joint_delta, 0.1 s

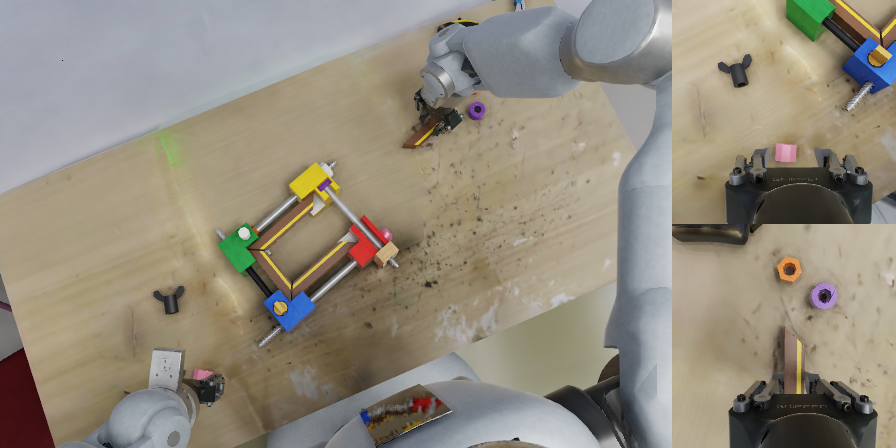R joints 24 62 -123 72 -144 2 33, 488 -312 22, 0 0 -100, -95 -32 0, 24. L joints 9 -13 85 -127 -89 29 -35, 241 247 73, 20 -12 -97, -50 -87 0, 56. Camera 145 41 1239, 20 -9 -98, -42 -91 0

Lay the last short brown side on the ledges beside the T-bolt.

R500500500500500500500476 L503521510499542498533501
